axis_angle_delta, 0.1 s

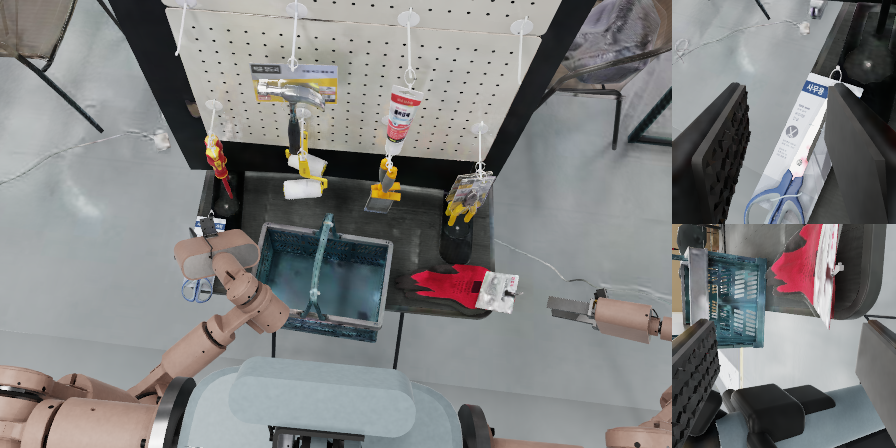R 373 -468 146, 25 86 -45, 2 -46 -89, 60. L 453 310 198, 57 45 -69, 41 -88 -24, 31. Camera -27 -12 1422, 40 3 -92, 9 -100 1

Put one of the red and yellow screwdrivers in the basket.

right position: 0.0 0.0 0.0; rotation: 0.85 0.48 -0.23 0.1; gripper: 6.0
left position: 1.2 -2.6 5.5; rotation: 0.14 -0.97 -0.19 18.5; gripper: 4.6
